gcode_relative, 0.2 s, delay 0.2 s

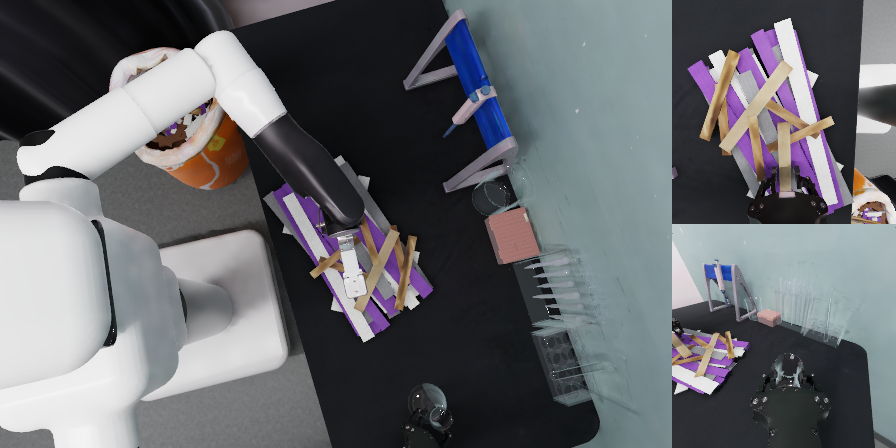R 488 -333 139, 78 57 -26, 59 -81 0, 39. L 401 96 64, 4 3 -100, -100 1 -4, 33. Camera 347 -67 1154, 4 16 -99, 97 -24 0

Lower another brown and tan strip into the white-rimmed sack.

T1 G91 G1 X0.0 Y0.0 Z0.0 A0.0 B0.0 C0.0 S0.0
T2 G91 G1 X-0.2 Y1.1 Z-0.1 A0.1 B-0.1 C-0.1 S33.5
